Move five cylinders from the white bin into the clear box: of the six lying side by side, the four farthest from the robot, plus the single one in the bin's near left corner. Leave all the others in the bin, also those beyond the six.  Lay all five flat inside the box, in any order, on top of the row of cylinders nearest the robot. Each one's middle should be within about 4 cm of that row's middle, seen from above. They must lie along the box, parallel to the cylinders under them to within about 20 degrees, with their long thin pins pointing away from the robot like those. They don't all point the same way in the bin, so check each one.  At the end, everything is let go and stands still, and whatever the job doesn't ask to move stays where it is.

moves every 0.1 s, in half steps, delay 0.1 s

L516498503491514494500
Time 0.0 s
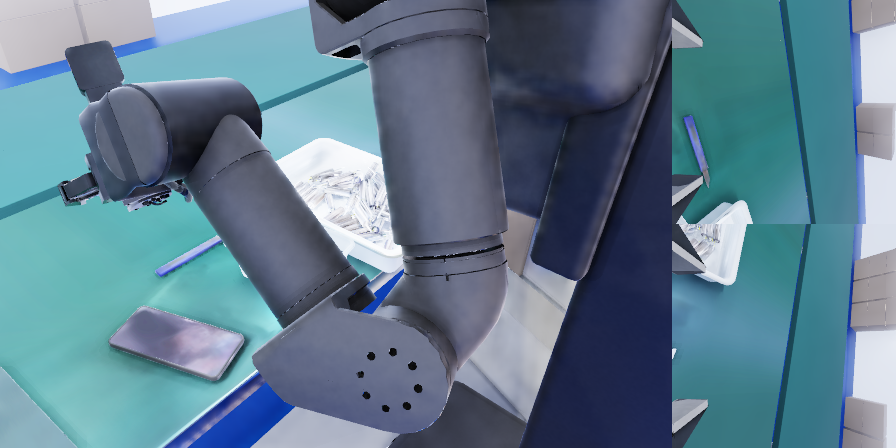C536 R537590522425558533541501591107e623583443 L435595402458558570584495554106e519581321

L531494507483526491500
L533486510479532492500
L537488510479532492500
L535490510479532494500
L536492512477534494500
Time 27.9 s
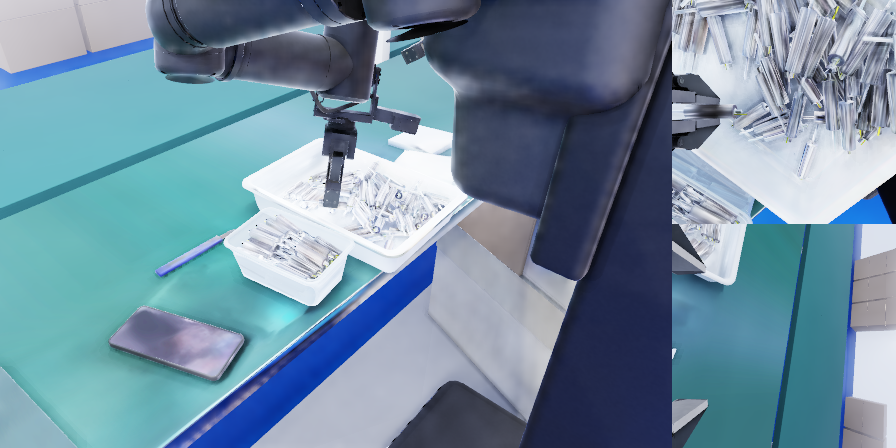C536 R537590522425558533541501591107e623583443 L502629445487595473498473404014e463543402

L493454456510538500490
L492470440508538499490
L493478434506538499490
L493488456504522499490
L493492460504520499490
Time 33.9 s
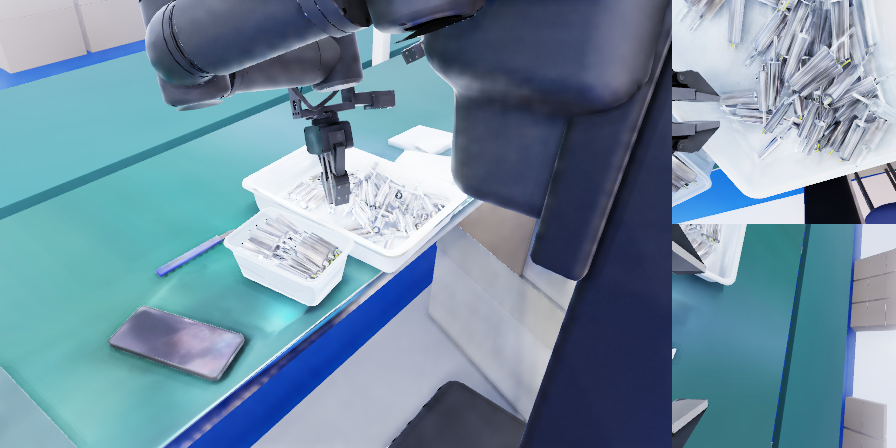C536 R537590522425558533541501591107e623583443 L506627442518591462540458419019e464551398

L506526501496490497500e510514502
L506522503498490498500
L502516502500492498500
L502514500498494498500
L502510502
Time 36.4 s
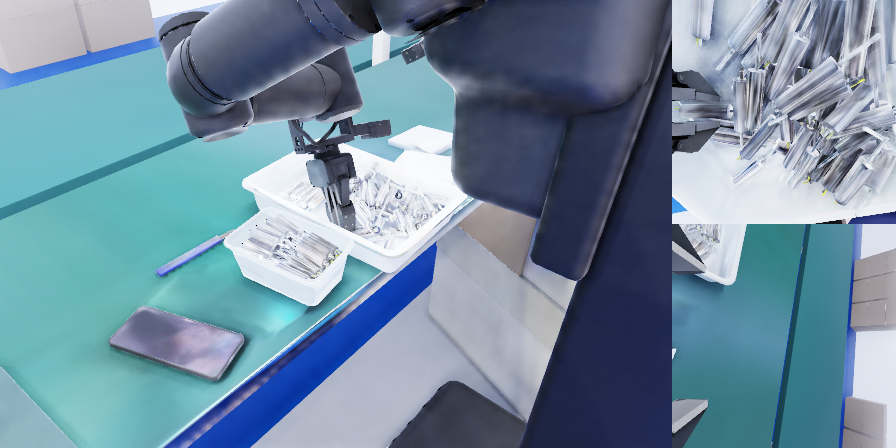C536 R537590522425558533541501591107e623583443 L509641440524589462545455423019e469559397

L498502498500500500481
L498502498500500500487
L498502500500500500487
L498502500500500500487
L491498507501512506490
L484494513502524513490
L475494518501530516490
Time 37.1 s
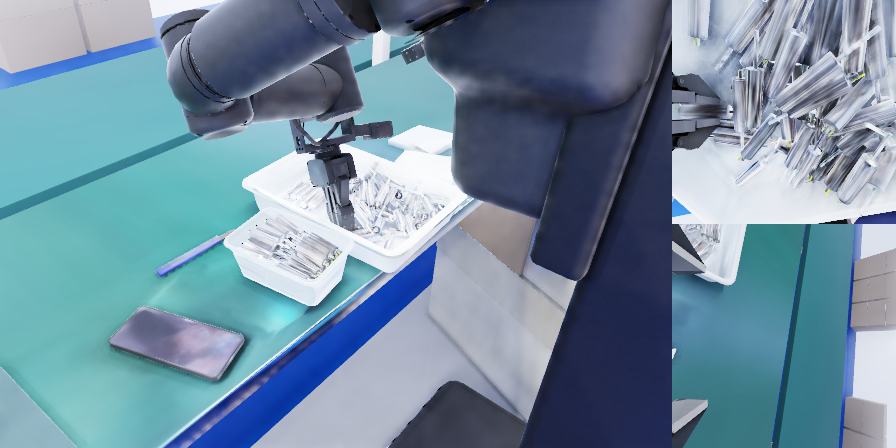C536 R537590522425558533541501591107e623583443 L508641441520590461542456420014e469558398

L472494520501530516490
L473494518503530517490e505482521
L473494516504530515490e501484516
L476496512504530513490
L475494514506530513490
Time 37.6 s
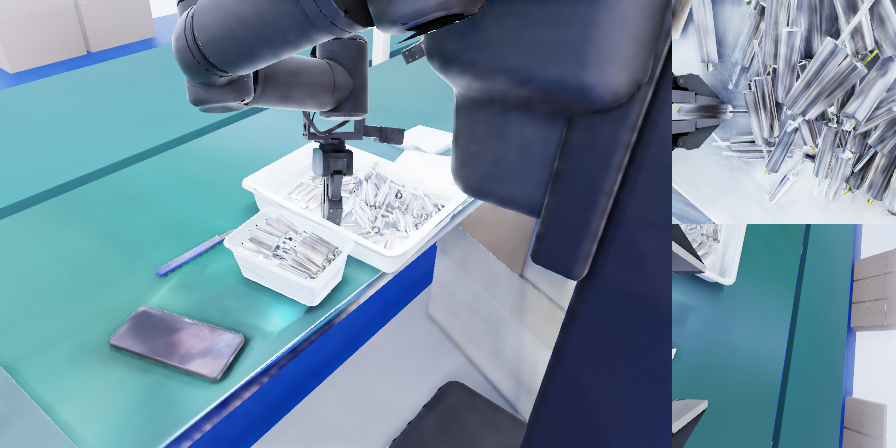C536 R537590522425558533541501591107e623583443 L502640445497592461524463411014e469553403

L484466511509516495490
L494440509512502476490
L490434512516492466490
L494444511516490466490
L495454507516484466490
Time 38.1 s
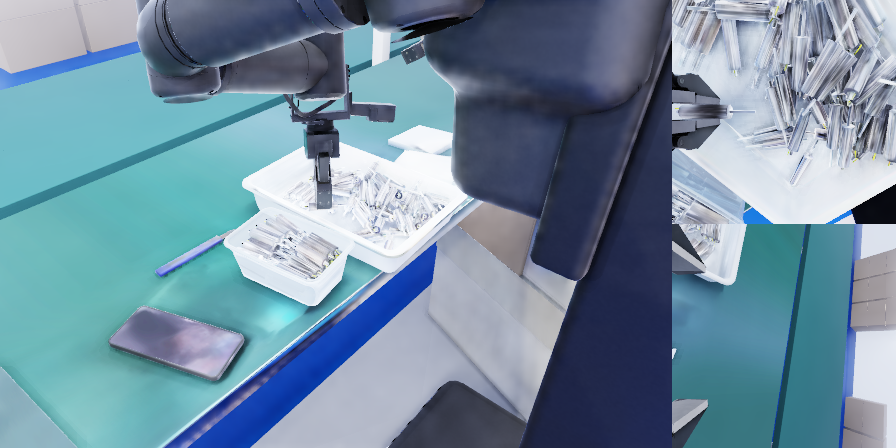C536 R537590522425558533541501591107e623583443 L499631447507595470514469406014e461548396

L500462502516482466490
L497468493514478468490
L498470487511476469490
L496472475509474473490
L495474467506472475490
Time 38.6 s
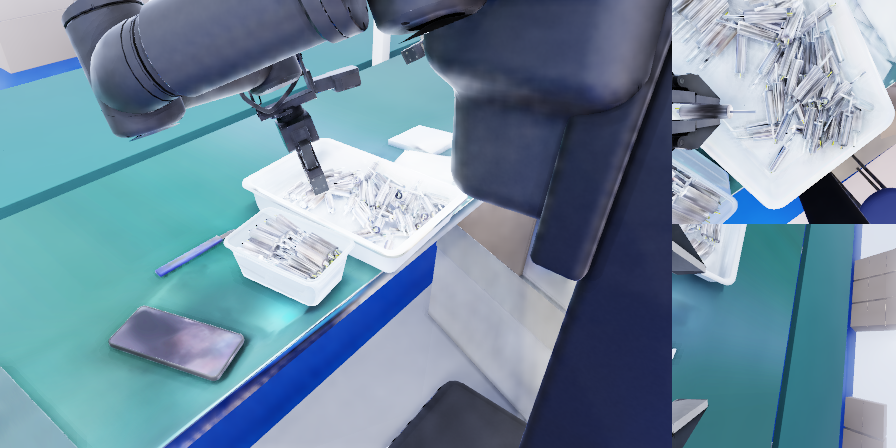C536 R537590522425558533541501591107e623583443 L498623445538591485524475406014e454551377

L498478455504468478490e496520406
L496482451501464482490e502518403
L499486447501462484490
L497488447498462487490
L499490447495462491490
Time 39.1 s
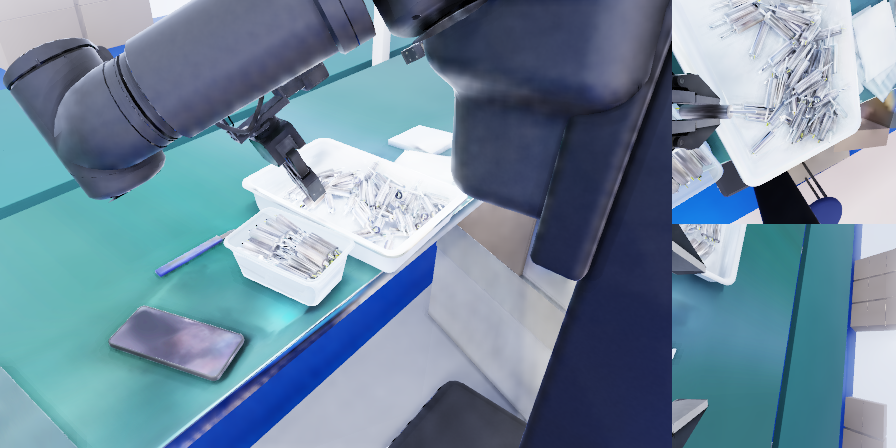C536 R537590522425558533541501591107e623583443 L496619433554584502547472417014e453554355

L500490451495462495490
L499492457494462497490
L498494461494464497490
L500496464494462499490
L499496467494462499490
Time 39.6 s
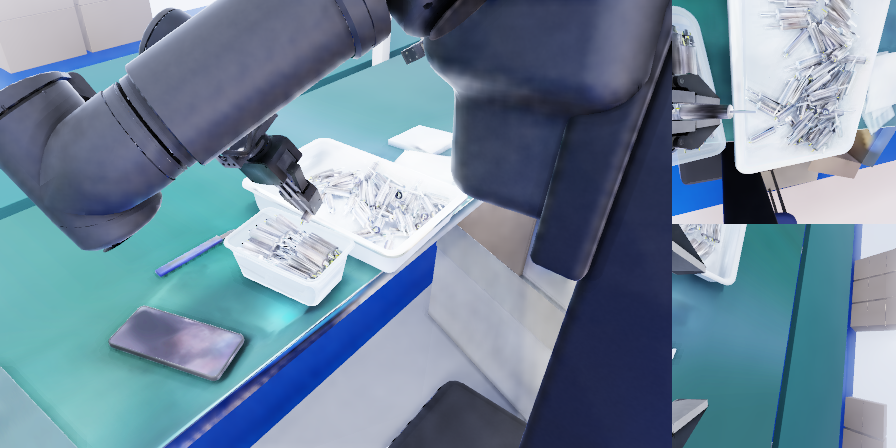C536 R537590522425558533541501591107e623583443 L496618422553583517572466439014e457555338

L501496472492464499490
L498496473492462501490
L502496478492462501490
L501498480492462499490
L501498482492462499490
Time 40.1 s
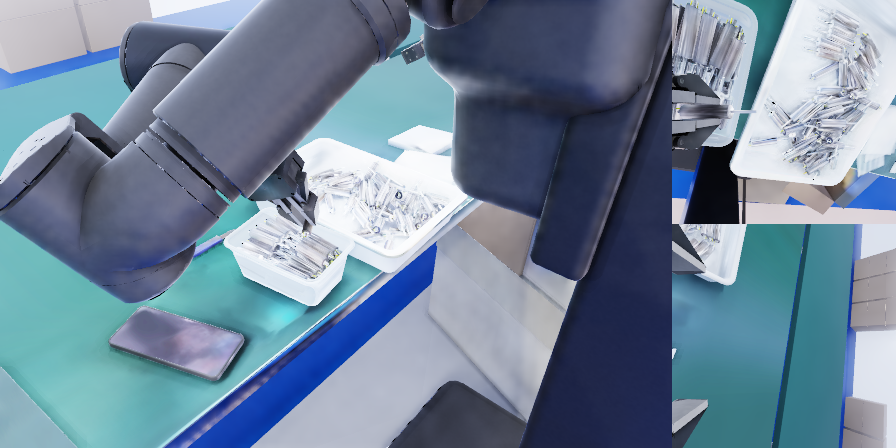C536 R537590522425558533541501591107e623583443 L495618415545585527588464470014e465560328

L501498484492462499490
L502498486492462499490e530514479
L492502485490460498490
L494502485490460496490
L498504486490460496490
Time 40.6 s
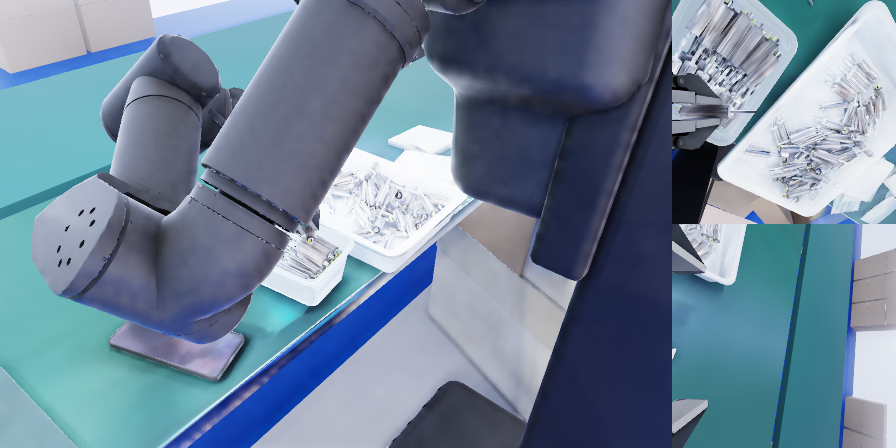C536 R537590522425558533541501591107e623583443 L495617411534588534593463504014e475566323

L501506484490462496490e492452450
L503506482489462496490e494452452
L506506479489464496490
L509506483491464494490
L504506487491464494490
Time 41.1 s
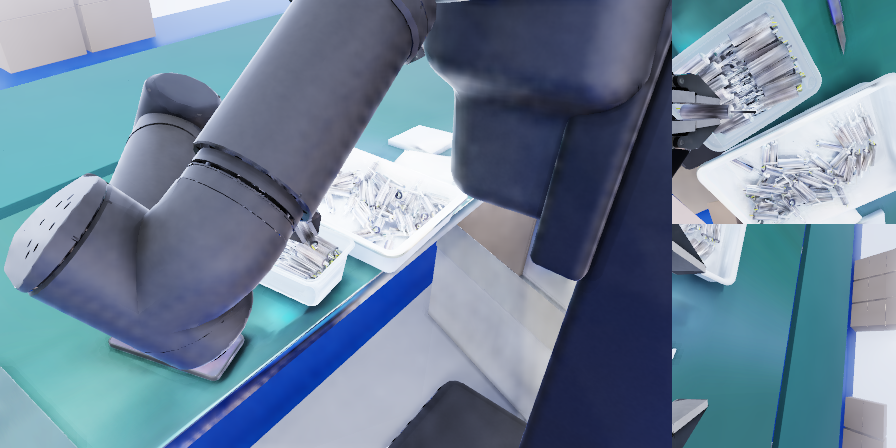C536 R537590522425558533541501591107e623583443 L495619408523590537584462539014e477560313

L504504487493464495490
L504504489493464495490
L506506489495466495490
L505504493497478495490
L503504492498480498490
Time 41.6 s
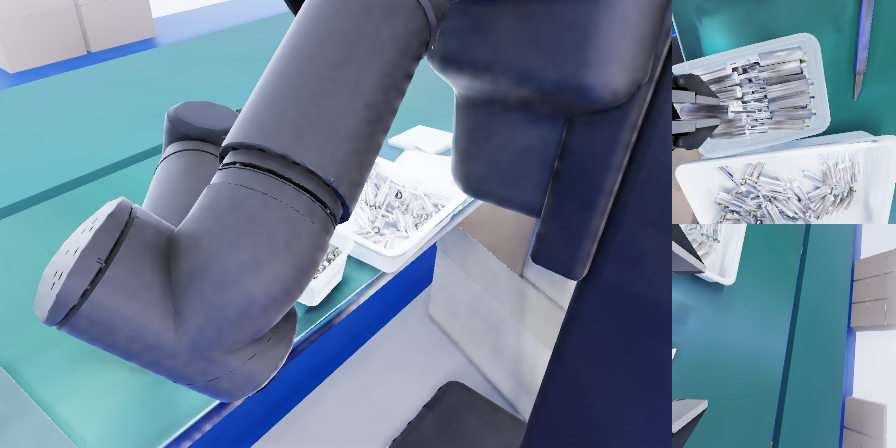C536 R537590522425558533541501591107e623583443 L495620406515592537567463565014e485558306

L501504496498476498490
L505506493498474498490
L503502496500484498490
hold
L499498504
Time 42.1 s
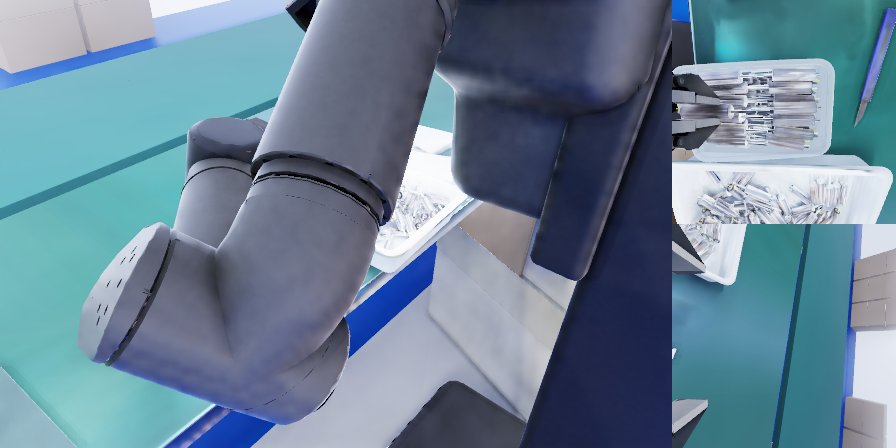C536 R537590522425558533541501591107e623583443 L495622404510592537554464576014e492559302

L501498504
L499498504
hold
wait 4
L498510502500502500490
L494520501
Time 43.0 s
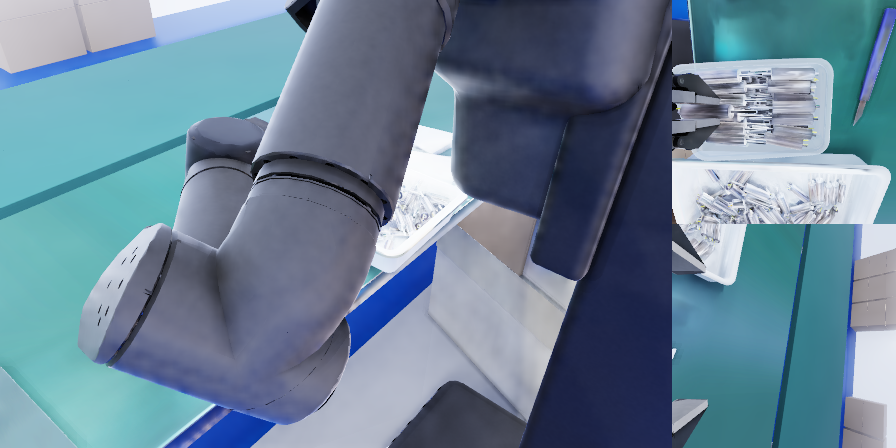C536 R537590522425558533541501591107e623583443 L495622405510592538554463575014e492559302

L496524499
L500520498
L502514498
L502508498
L502504500500502500514
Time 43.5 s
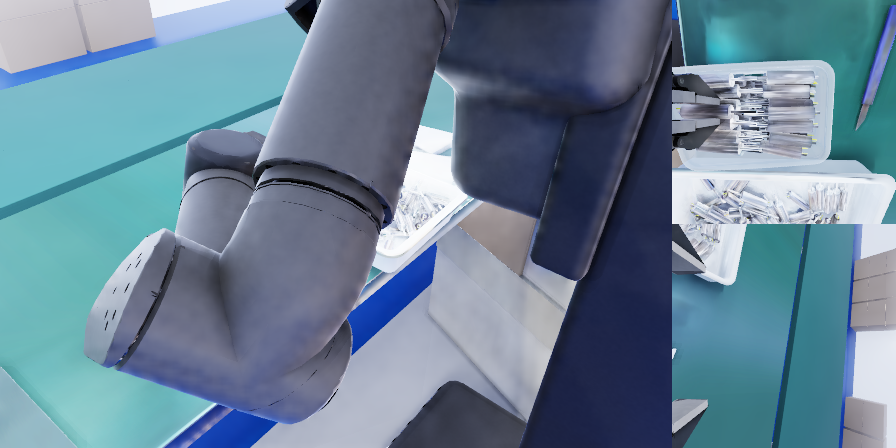C536 R537590522425558533541501591107e623583443 L494626405510592538554463575014e492560303

L502502500500502500506
hold
hold
hold
hold
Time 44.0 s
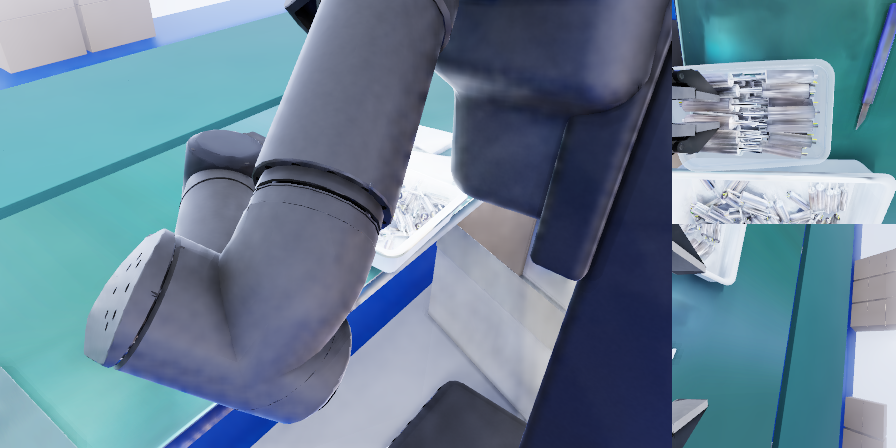C536 R537590522425558533541501591107e623583443 L494626405511592538555463575020e491560304

L508482501498514500500
L513464506496524499500
L515462519498532500500
L522470524500536500500
L524482528498536500500
L527488531498536500500
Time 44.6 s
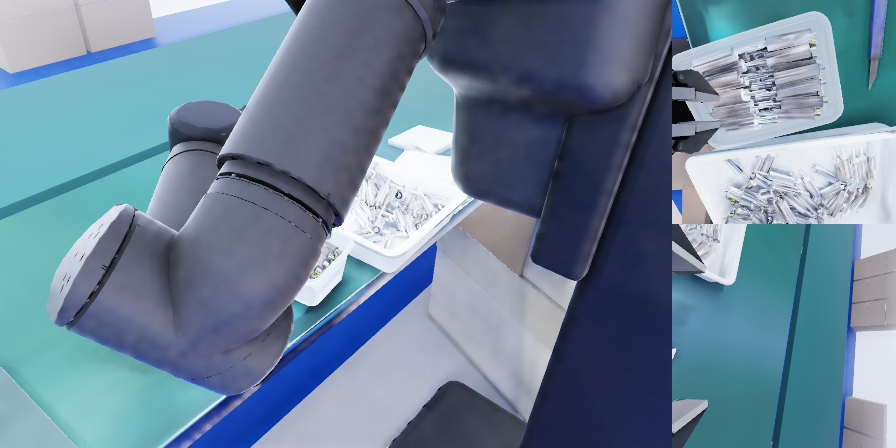C536 R537590522425558533541501591107e623583443 L499620407521593531571464560020e483562311

L531492534498536500500
L533496532498536500500
L533498534498538500500
L533500534498538500500
L533502534498536502500e455504584
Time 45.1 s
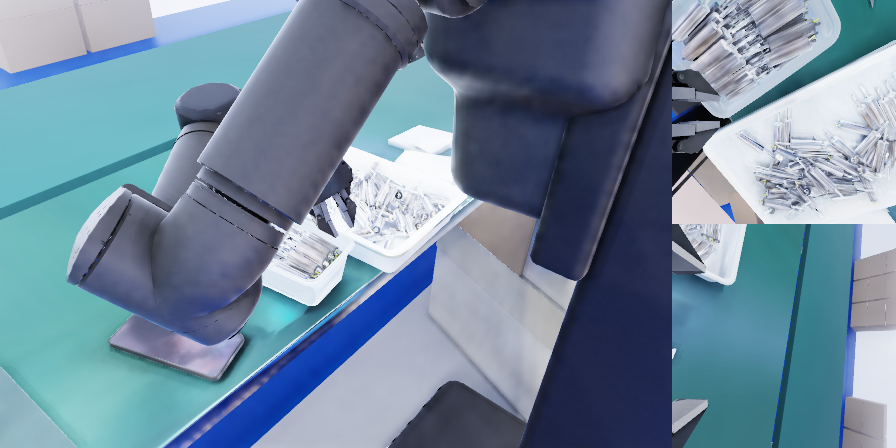C536 R537590522425558533541501591107e623583443 L508619414530593520587464535020e475570329

L533504532498536502500e453494585
L530508529498538502500
L530512529496538501500
L530516529496536501500
L528518529498536502500e474482595
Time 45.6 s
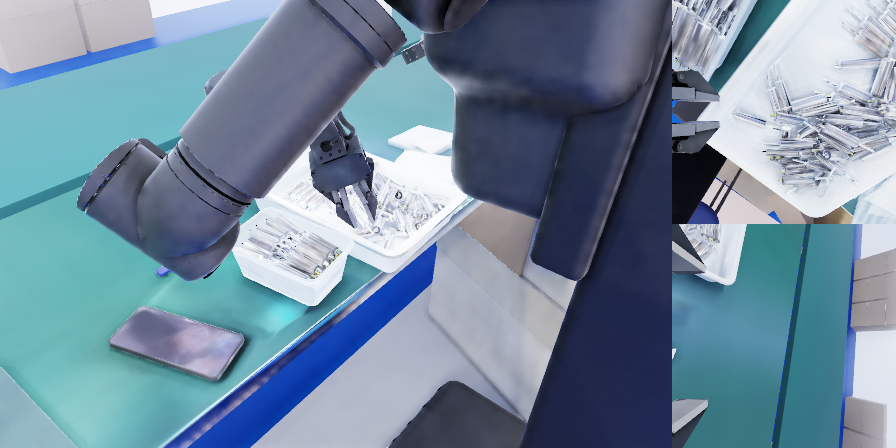C536 R537590522425558533541501591107e623583443 L517621421535594507593465506020e468571351

L526526527498536502500e476476593
L516530525497536506500
L513520516497522504500
L509520510498512502500
L507526505498510500500e496492524
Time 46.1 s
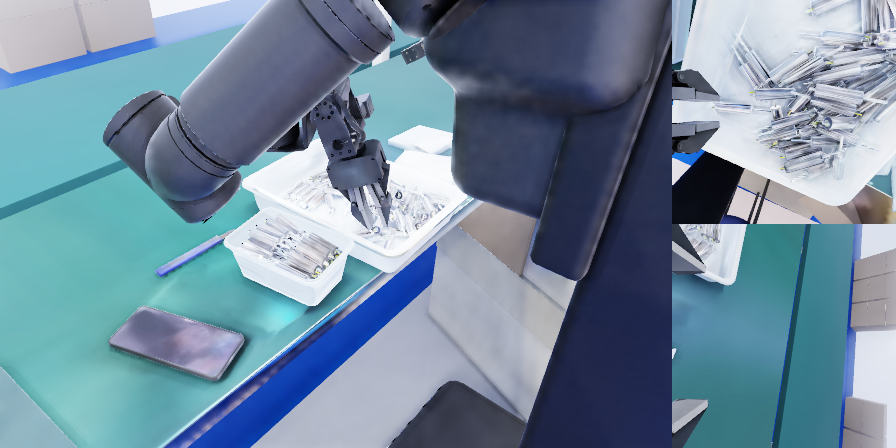C536 R537590522425558533541501591107e623583443 L522627426533594495592466482020e466569370

L510526504500508500500e492488523
L501520504502508502500
L506516503500506500500
L508512503498504500500e493488517
L506510503e485480518
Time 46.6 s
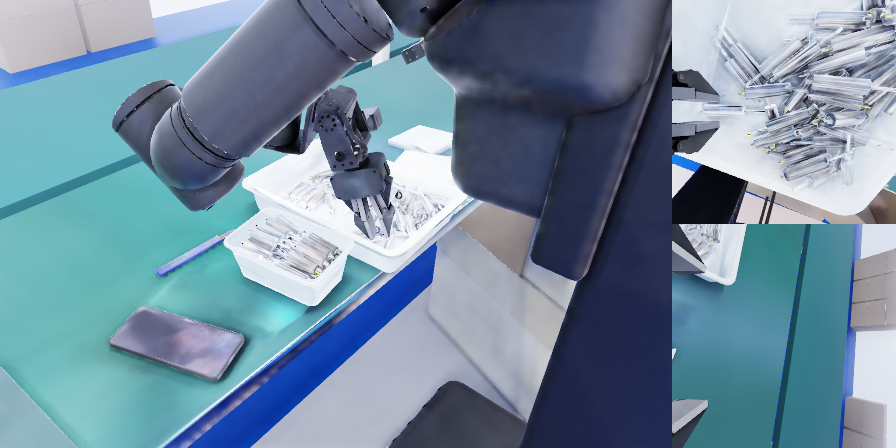C536 R537590522425558533541501591107e623583443 L524633427533594492591466476019e466568374

L499510504502504502500
L502510502502506500500
L506508501e491484517
L504504503498502500500e485476518
L496500501
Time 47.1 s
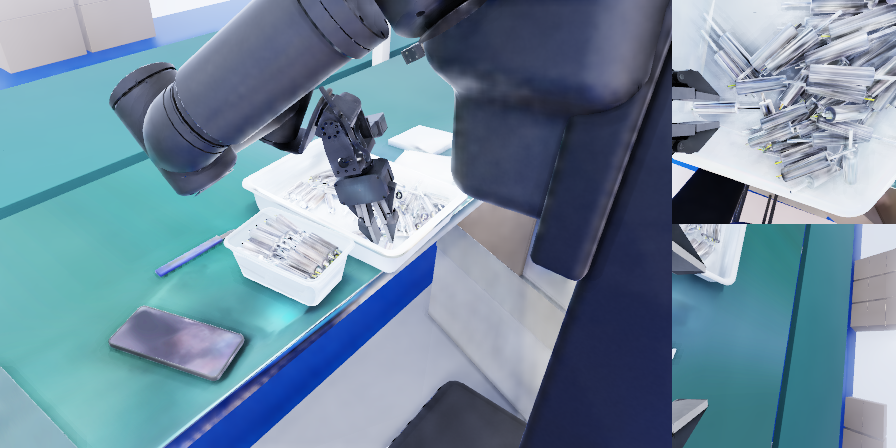C536 R537590522425558533541501591107e623583443 L525635427533594491590465474019e464566377

hold
hold
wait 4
L502514498
L505526497
L509526493
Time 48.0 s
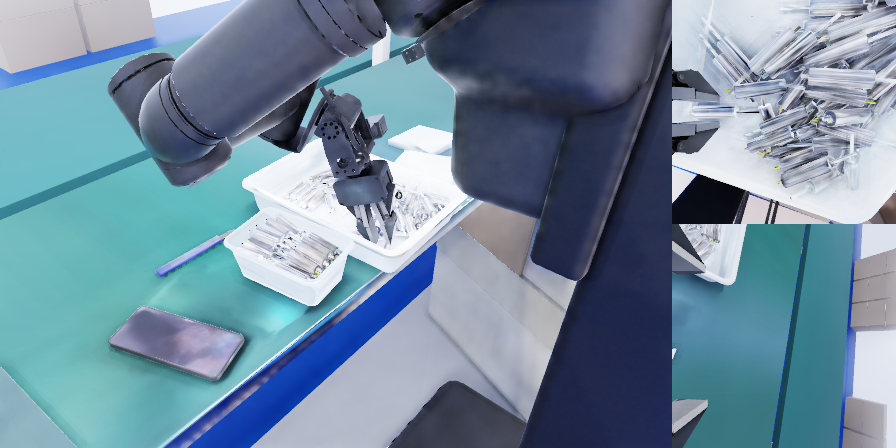C536 R537590522425558533541501591107e623583443 L525637427532594491590467473019e464564379

L511522496e495492503
L509516497e488484508
L499510496
L500504498
L502502498
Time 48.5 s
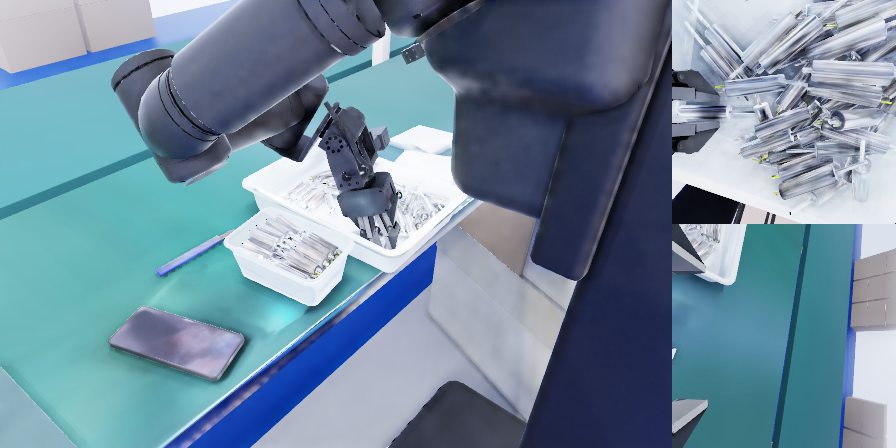C536 R537590522425558533541501591107e623583443 L526641427533594491590466473019e463564380

L502502500502500500481
L500502498502500500481e492490501
L500502498500500500487e491490503
L499502496500500500487
L500502498500500500487
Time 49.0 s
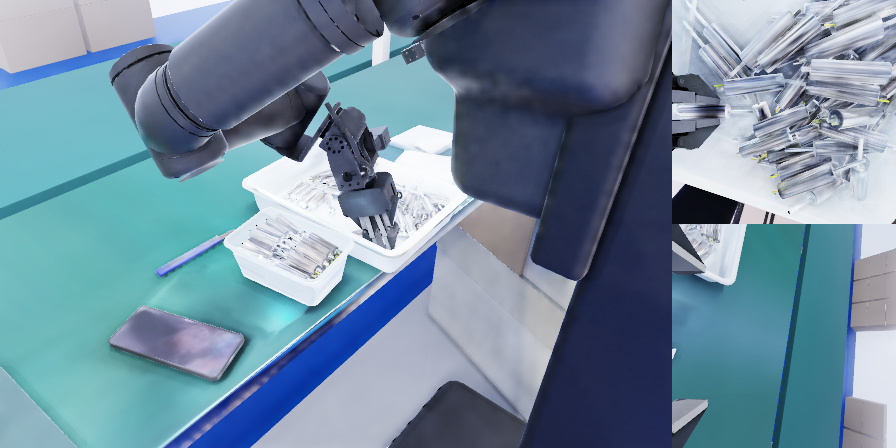C536 R537590522425558533541501591107e623583443 L527641427533594491590466473014e462562380

L498482498500498500490
L496462497500496502490
L489440502503486505490
L487430502507476505490
L483438495507470507490
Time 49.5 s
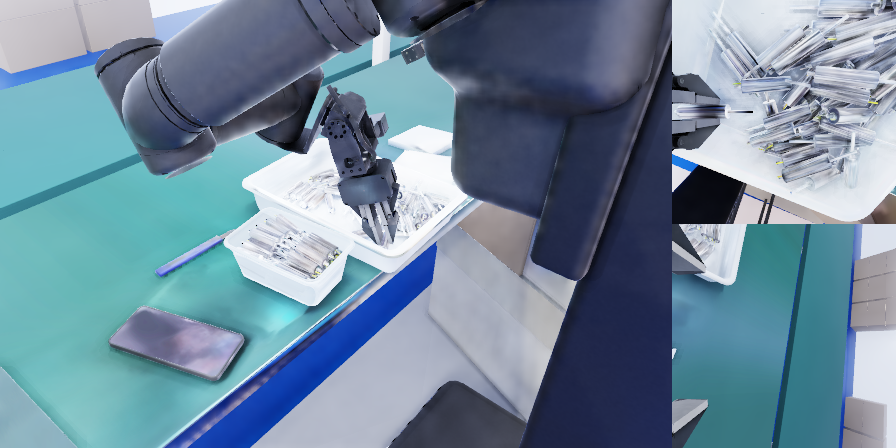C536 R537590522425558533541501591107e623583443 L526633426531595494593469480014e460560377

L482446489507468509490
L477458482505466509490
L475466478505464507490
L470474471503464507490
L469478468501464504490
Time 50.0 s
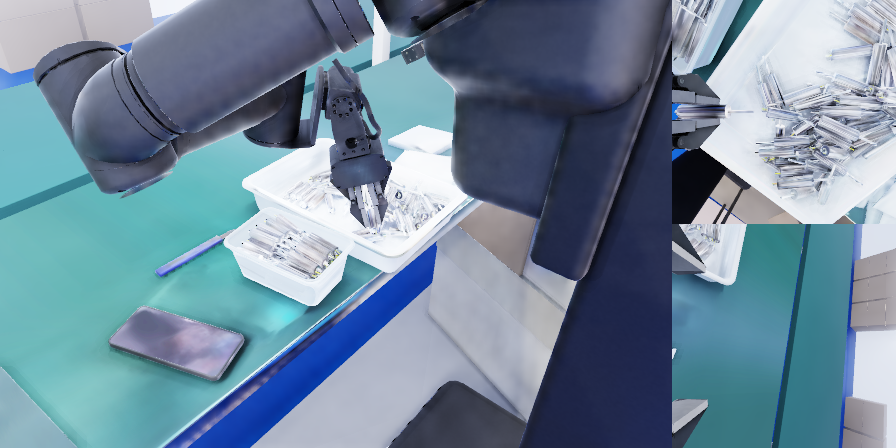C536 R537590522425558533541501591107e623583443 L519623422522597507597477507014e454556360

L465482468499464504490
L463486467499462504490
L463488467500462502490
L461490465500464502490
L459492467502464502490
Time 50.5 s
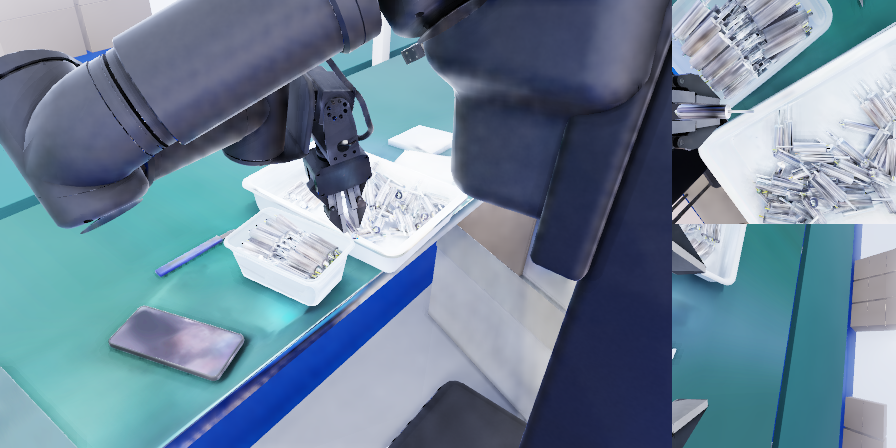C536 R537590522425558533541501591107e623583443 L509619414515598512590482539014e454551341

L461494469502462502490
L463496469500462500490
L466498472500464500490
L477498482500478500490
L484500487500482498490
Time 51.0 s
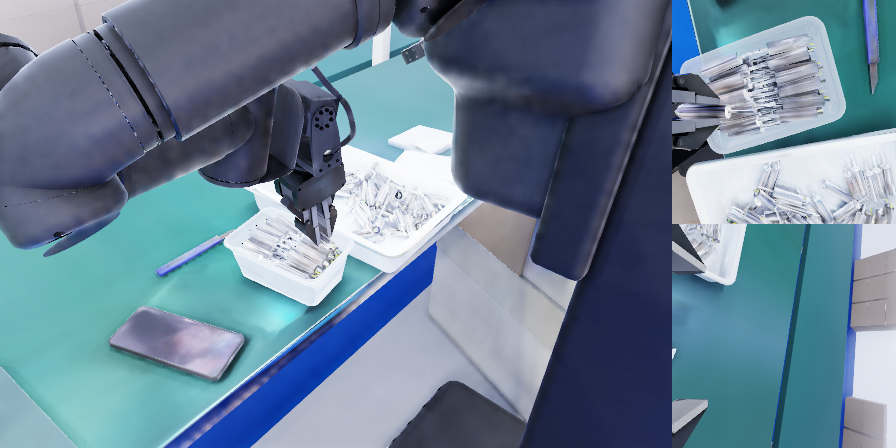C536 R537590522425558533541501591107e623583443 L499619407509598515575484565014e457544325

L482500489502478498490
L480500486502478500490
L488500490500486500490
L491502494500486500490
L492502497502486498490
